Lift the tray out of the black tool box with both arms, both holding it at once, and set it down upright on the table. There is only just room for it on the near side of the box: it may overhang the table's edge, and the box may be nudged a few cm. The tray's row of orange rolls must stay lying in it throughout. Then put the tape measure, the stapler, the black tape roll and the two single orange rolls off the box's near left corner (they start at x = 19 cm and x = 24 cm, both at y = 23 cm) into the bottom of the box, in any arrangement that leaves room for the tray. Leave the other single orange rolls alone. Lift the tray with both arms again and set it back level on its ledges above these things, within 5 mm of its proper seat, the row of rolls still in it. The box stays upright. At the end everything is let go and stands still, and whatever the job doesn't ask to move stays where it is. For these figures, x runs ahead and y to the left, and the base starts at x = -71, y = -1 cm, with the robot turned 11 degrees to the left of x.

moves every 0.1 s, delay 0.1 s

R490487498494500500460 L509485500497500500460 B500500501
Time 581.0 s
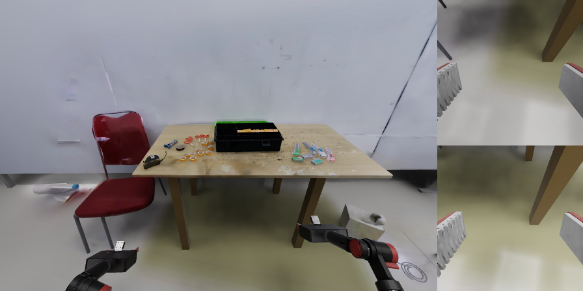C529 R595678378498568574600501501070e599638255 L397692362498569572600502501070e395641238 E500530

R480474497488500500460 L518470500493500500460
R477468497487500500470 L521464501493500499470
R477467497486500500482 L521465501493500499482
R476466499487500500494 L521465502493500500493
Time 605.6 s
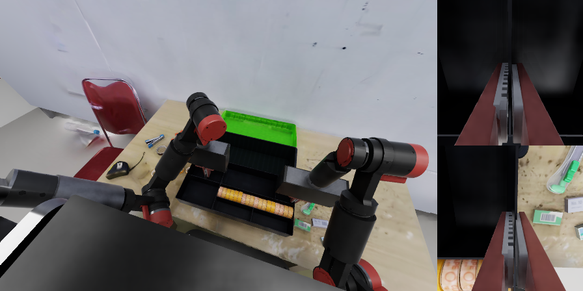C551 R556634301504599514595500470002e559616251 L488637325500600500595500470002e455616297 E518552

R495500487 L495500487
R497500490 L496500490
R497500490 L496500490
R496500488 L496500487
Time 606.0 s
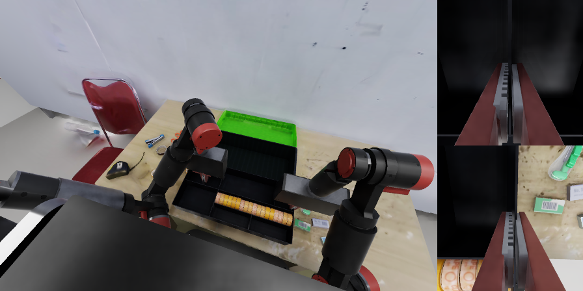C551 R555634297504599514595500470002e558617248 L487636321500600500595500470002e455618295 E518552

R496500486 L496501486
R496501488e491502489 L496501488e495504497
R497504491e490502487 L496504491e493505499
R497506492 L497507493
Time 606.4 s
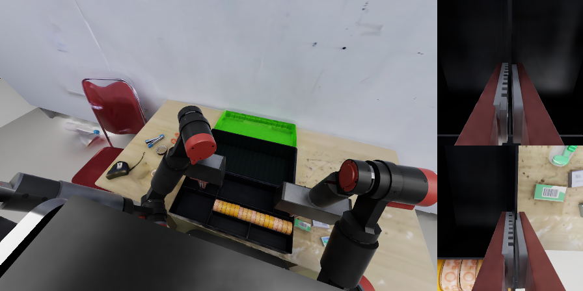C551 R553635291504599513595500470002e556619244 L485638315500600500595500470002e453620292 E518552

R499510495 L499510496
R500513499 L500513498
R500514500 L499514499
R500512499 L499512500
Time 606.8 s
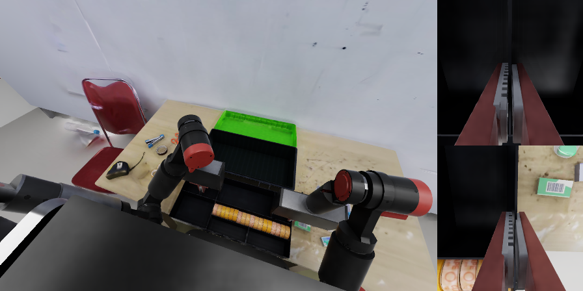C551 R553640291504599514595500470002e555622239 L485643314500600500595500470002e450623290 E518552

R500512499 L500512500
R500513500 L500513500
R500513500 L500513500
R500512500 L500512500
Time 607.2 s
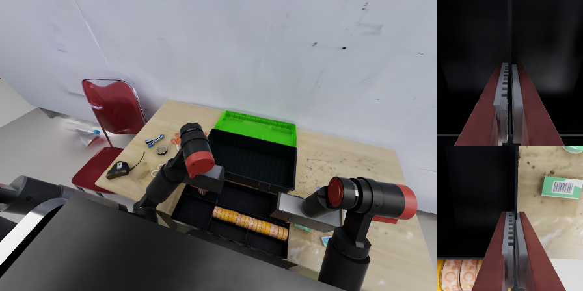C551 R553646291504599514595500470002e555624235 L485649314500600500595500470002e447625289 E518552

R500511500 L500511500
R500509500 L500509500
R500508500 L500508500
R500508500 L499508500
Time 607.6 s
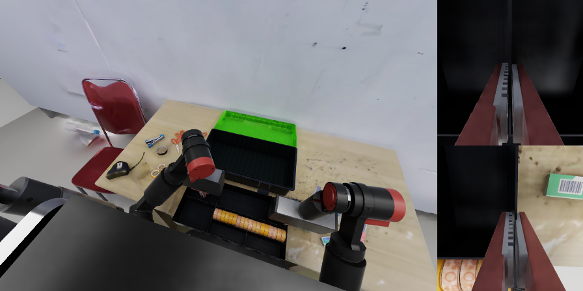C551 R553649291504599513595500470002e555625232 L485652314500600500595500470002e444627288 E518552

R500507499 L499507500
R500506499 L500507500
R500505500 L500505500
R500504500 L500504500
